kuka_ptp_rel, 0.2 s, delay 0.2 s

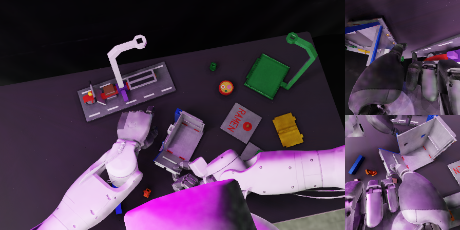R joints 68 -47 -12 117 120 -28 26, 310 -3 74, 69 58 -43, 72 -49 48, 1, tips -42 -90 193, -41 -95 192, -28 -77 98, -6 -78 91, 12 -85 82. L joints 43 -38 21 94 -127 -1 -29, 469 31 51, 28 -31 -91, 96 1 29, 29, tips -47 78 196, -47 116 196, -26 79 99, -6 81 93, 13 87 83. Camera 172 34 1059, 29 -6 -96, -21 -98 0

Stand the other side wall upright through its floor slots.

R: PTP_REL {A1 0.18, A2 -0.86, A3 0.57, A4 -1.19, A5 1.22, A6 -2.01, A7 -3.17}
R: GRIP(0.0)
L: GRIP(29.1)
